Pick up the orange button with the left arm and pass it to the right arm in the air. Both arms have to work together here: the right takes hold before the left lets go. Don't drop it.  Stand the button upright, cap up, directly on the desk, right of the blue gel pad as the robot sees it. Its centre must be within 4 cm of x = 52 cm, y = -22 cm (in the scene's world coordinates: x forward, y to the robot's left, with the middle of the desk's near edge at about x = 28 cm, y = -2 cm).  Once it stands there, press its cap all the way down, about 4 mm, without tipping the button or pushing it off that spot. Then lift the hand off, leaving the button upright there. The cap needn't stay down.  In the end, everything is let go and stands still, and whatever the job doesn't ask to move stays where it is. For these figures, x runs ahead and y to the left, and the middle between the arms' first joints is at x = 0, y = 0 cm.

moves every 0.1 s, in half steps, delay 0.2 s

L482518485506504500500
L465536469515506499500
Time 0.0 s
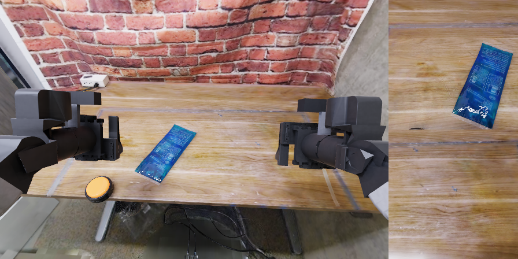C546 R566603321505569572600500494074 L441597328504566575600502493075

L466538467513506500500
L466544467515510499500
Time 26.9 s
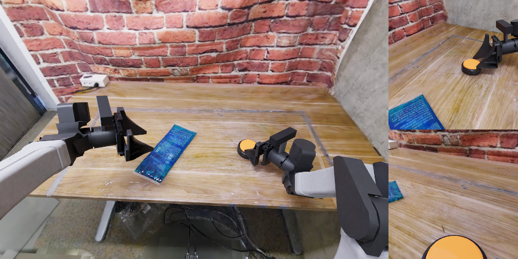C546 R558645363453521585588503548065 L464608344586527543544501410074

R513510502504506499490
R513508502504504499490
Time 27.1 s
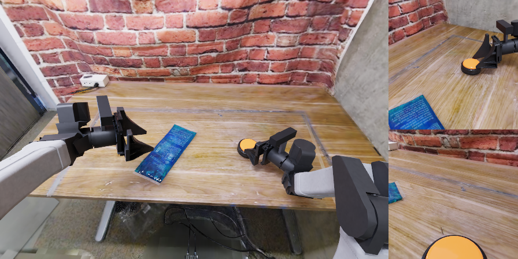C546 R558645364453520586588502548065 L464608344586527543544501410074

R513510500502504499514
R513510500502504499510
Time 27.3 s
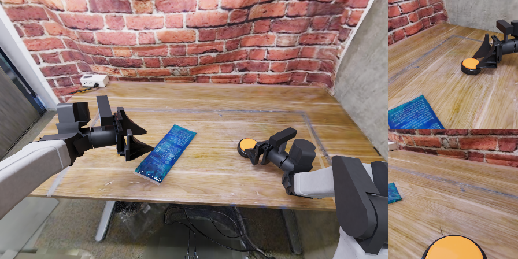C546 R558645364453520586588501548065 L464608344586527543544501410074

R512510498502504499510
R508508499
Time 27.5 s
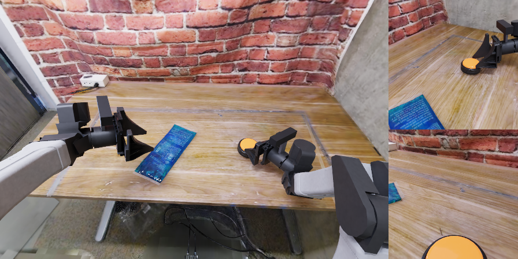C546 R558645364453519586588501548068 L464608344586527543544501410074

R506510498
R501514496
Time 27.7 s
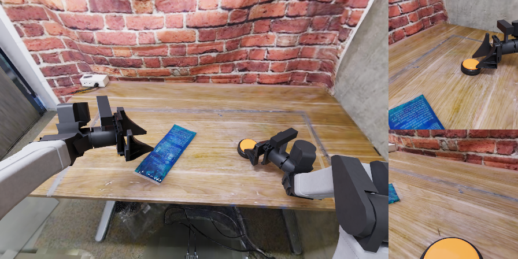C546 R559644364454518587588500547075 L464608344586527543544501410074

R501512496
R501496497498500501500
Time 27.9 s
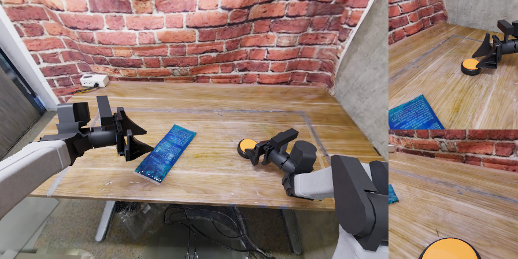C546 R559644364454517587588499547074 L464608344586527543544501410074

R502482499
R502476499500500500500
R504470494495500497500
R505466490488500495500
R505460490487500494500
